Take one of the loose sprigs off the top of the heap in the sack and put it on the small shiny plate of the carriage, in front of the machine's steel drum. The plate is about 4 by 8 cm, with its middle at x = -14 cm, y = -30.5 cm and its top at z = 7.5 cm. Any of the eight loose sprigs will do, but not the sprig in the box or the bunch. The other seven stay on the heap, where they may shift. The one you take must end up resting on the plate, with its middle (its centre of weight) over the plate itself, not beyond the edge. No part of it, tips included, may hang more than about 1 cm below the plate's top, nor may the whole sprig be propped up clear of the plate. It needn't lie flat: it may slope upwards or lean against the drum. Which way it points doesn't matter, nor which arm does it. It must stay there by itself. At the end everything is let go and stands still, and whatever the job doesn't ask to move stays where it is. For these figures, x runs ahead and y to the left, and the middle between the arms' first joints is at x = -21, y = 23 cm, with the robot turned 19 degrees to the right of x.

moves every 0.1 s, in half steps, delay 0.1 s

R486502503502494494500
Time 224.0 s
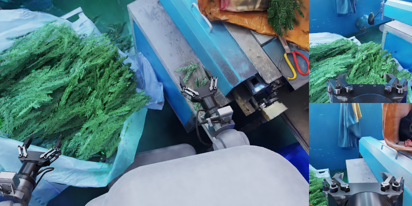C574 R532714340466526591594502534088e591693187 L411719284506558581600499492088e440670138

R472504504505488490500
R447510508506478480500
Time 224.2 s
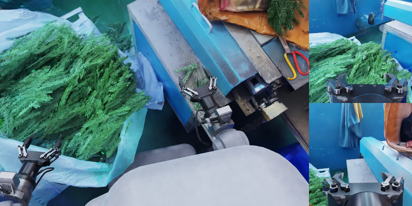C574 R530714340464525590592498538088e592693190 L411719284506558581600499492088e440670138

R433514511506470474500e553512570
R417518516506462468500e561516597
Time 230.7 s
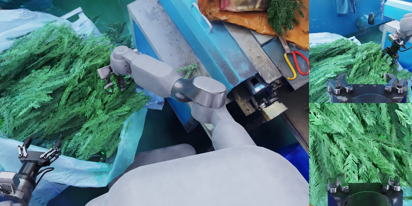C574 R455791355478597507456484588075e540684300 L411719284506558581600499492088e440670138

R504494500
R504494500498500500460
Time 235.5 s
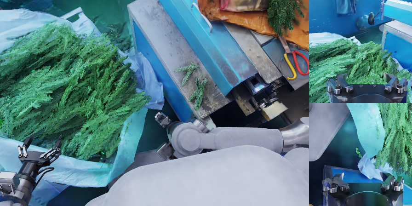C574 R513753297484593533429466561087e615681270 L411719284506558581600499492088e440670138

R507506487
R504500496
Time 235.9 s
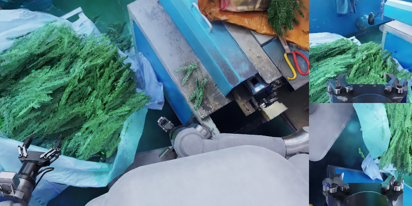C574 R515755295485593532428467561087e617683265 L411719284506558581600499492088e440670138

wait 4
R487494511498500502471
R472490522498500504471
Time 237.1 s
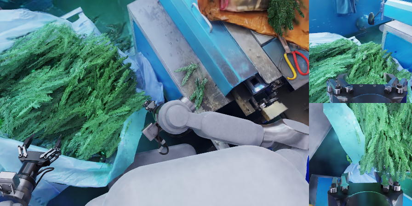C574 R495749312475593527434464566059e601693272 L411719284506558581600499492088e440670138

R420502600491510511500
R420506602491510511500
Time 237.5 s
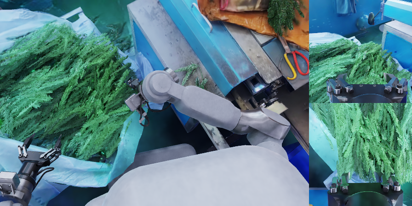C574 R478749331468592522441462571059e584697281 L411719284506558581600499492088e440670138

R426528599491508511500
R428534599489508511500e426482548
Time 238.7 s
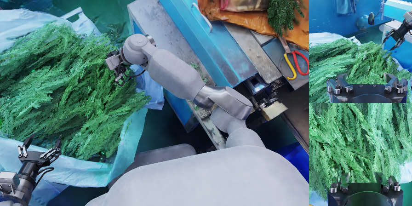C574 R452763361455588516453462580059e558692294 L411719284506558581600499492088e440670138

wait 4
R494512502
R490522505
R483542507500502498500
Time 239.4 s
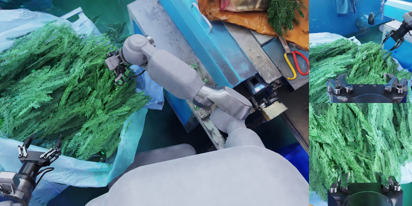C574 R451764361455588515453462580059e557692294 L411719284506558581600499492088e440670138

R481556511
R479560506e465490509
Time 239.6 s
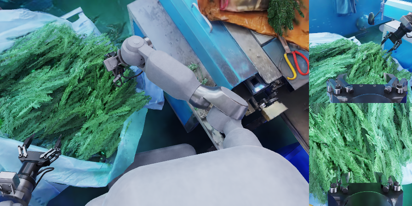C574 R449768362455588516453462580059e554692294 L411719284506558581600499492088e440670138

R483558511e467486513
R489544511
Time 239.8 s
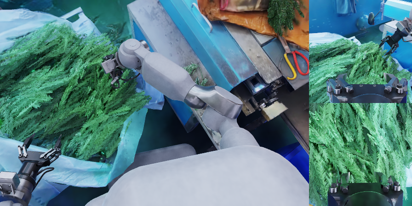C574 R447774363455588516453462580059e550692295 L411719284506558581600499492088e440670138

R490534505
R494522506
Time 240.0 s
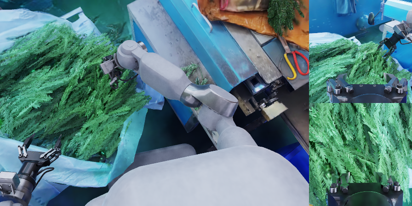C574 R445778363456588516453462580059e547691295 L411719284506558581600499492088e440670138

R496514504
R498508504e499490510
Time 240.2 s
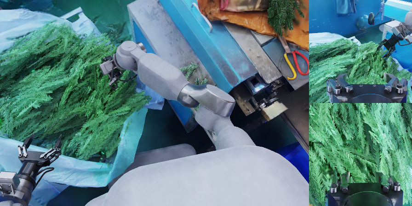C574 R444780364456588516453462580059e545690296 L411719284506558581600499492088e440670138

Re501492508
R504500504
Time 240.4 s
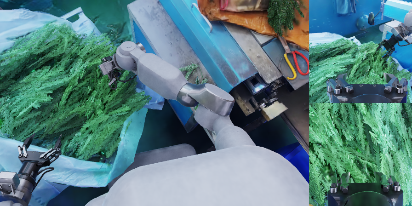C574 R444780364456588516453462580059e545689296 L411719284506558581600499492088e440670138

R506502502
R504500502
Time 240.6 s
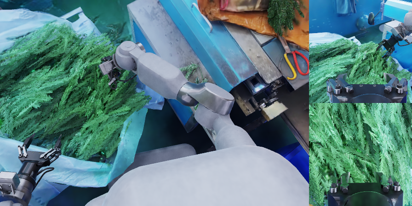C574 R444780364456588516453462580059e545689297 L411719284506558581600499492088e440670138

hold
hold
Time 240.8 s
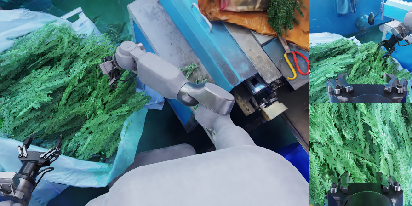C574 R444780364456588516453462580059e545689297 L411719284506558581600499492088e440670138

R502504502
R500508502
R498510502
R496508502
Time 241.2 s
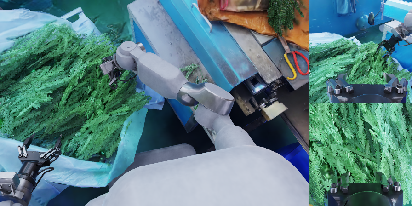C574 R444781364456588516453462580059e544689296 L411719284506558581600499492088e440670138

R496508504500502500500
R496508504e495488510
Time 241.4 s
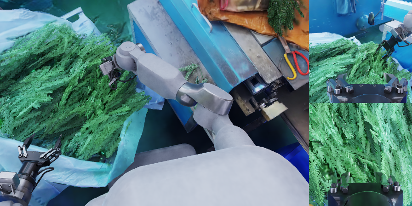C574 R444782364456588516453463580059e543689296 L411719284506558581600499492088e440670138

R496508504e495486512
R502508506
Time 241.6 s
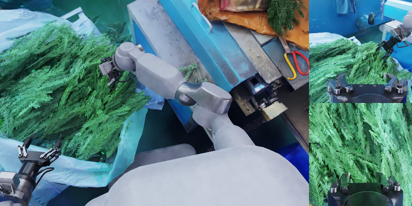C574 R443783364456588516454462580059e543688297 L411719284506558581600499492088e440670138

R500510504
R492508499
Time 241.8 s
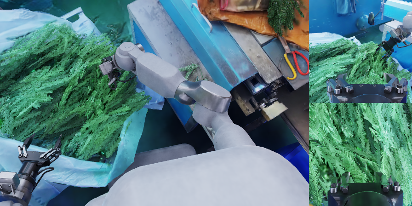C574 R443784365456588516454462580059e542687298 L411719284506558581600499492088e440670138

R494508502
R496508502
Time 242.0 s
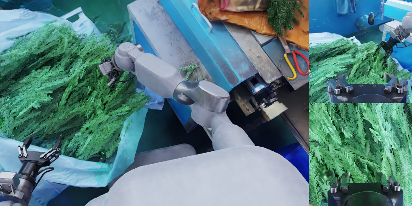C574 R443784365456588516454462580059e541687298 L411719284506558581600499492088e440670138

R496508502
R496508502e495484512
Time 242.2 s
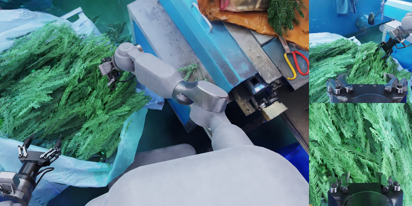C574 R442785365456588516454462581059e540687298 L411719284506558581600499492088e440670138

R498504502
hold
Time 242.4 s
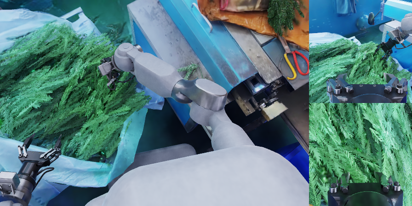C574 R442786365456588516454463581059e540686299 L411719284506558581600499492088e440670138

hold
hold
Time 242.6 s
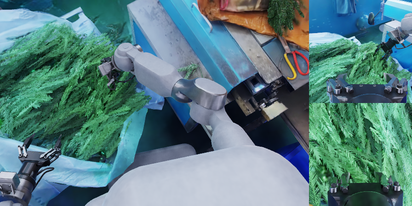C574 R442786365456588516454462580059e540685299 L411719284506558581600499492088e440670138

R498500500500500500495
R498500500500500500495
R500500502502500500490
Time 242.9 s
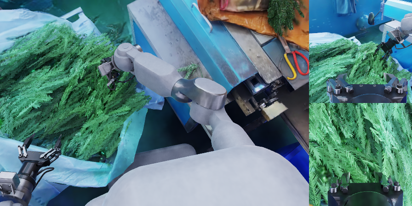C574 R442786365456588516454462580056e540685299 L411719284506558581600499492088e440670138

R500500502500502500490
R500500498500500500490
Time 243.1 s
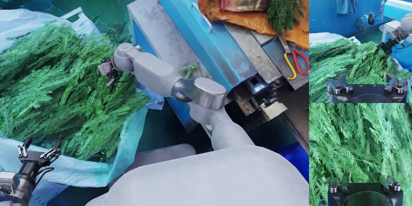C574 R442786365456588517454462580050e540685299 L411719284506558581600499492088e440670138

R502502498500500500490
R502502500500500500490
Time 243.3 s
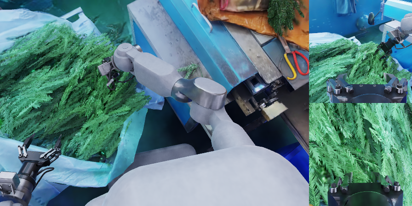C574 R442786365456588517454462580044e540685299 L411719284506558581600499492088e440670138

R504502500500500500490
R502502500500500500490
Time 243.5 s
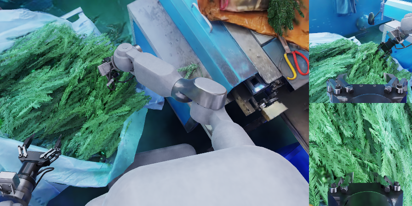C574 R442786365456588517454462580039e540685299 L411719284506558581600499492088e440670138

R502502500500500498490
R502502498500500498495
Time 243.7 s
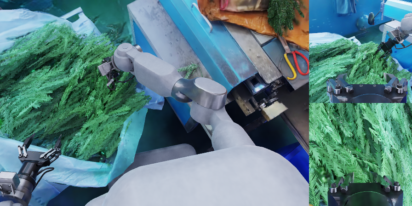C574 R442786365456588517454462580037e540685300 L411719284506558581600499492088e440670138

R502502498500500500495
R502494496500500500495
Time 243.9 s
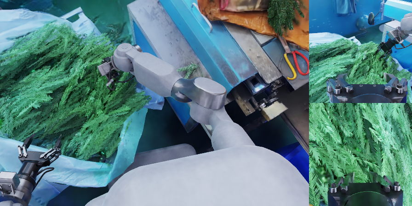C574 R442786365456588517454462580037e540685300 L411719284506558581600499492088e440670138

R504486496500500500505
R505466490
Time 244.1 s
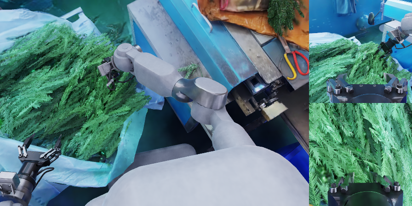C574 R442785365457588517454462580037e541685300 L411719284506558581600499492088e440670138

R507452487
R507444485
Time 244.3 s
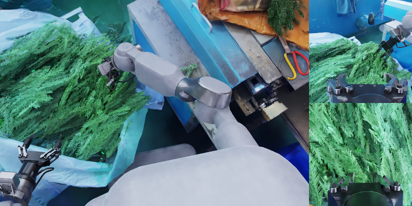C574 R443782364457589517454462581037e544685300 L411719284506558581600499492088e440670138

R507444485
R507452489
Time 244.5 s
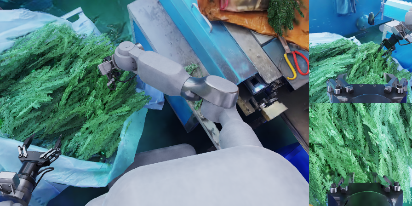C574 R445777363457589517454462581037e549685301 L411719284506558581600499492088e440670138

R507460490
R502476494
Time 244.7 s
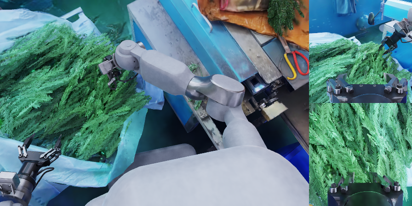C574 R446773362457589517454462580036e553684302 L411719284506558581600499492088e440670138

R500490498
hold
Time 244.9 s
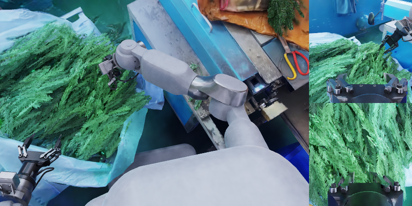C574 R446771361456588517454462580036e554684302 L411719284506558581600499492088e440670138

Re502492506
Re502492506
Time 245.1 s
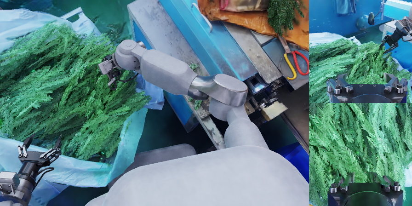C574 R446771361456588517454462580036e554684302 L411719284506558581600499492088e440670138

R504498504
hold
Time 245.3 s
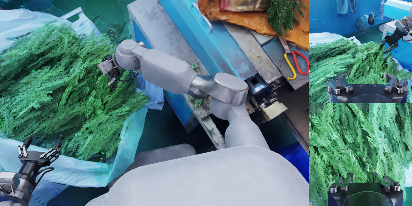C574 R446771361456588517454462580036e554683303 L411719284506558581600499492088e440670138

hold
hold
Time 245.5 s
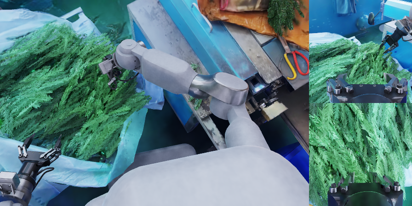C574 R446770361456588517454462580036e555683303 L411719284506558581600499492088e440670138

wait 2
R500482498
R500462498502496500500
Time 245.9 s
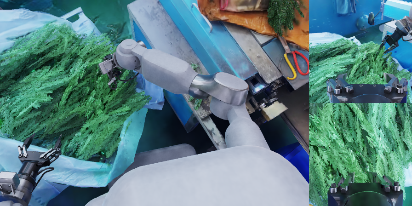C574 R446770361456588517454462580036e555683303 L411719284506558581600499492088e440670138

R504426494504492502500
R509406489504492502500
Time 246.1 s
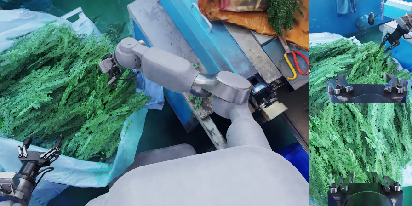C574 R447766361456588517453462579036e557681304 L411719284506558581600499492088e440670138

R522384476506492502500
R529374462506490502500
